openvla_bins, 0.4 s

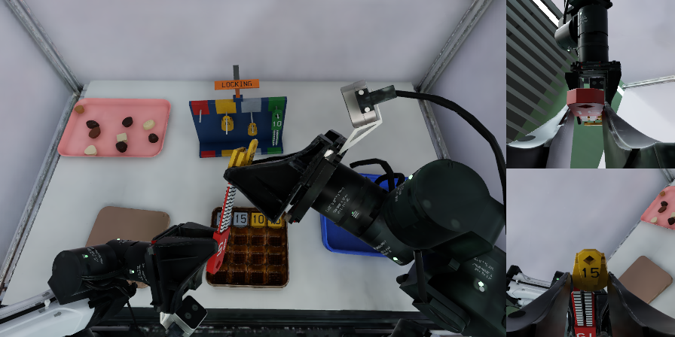R -9 -1 349, -81 -54 22, 38 -20 90, 31. L -47 101 380, 92 -2 -39, 38 -21 90, 26. Camera 737, 0 -49 -87

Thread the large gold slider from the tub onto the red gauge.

131 118 124 128 128 128 0 128 128 128 128 128 128 0
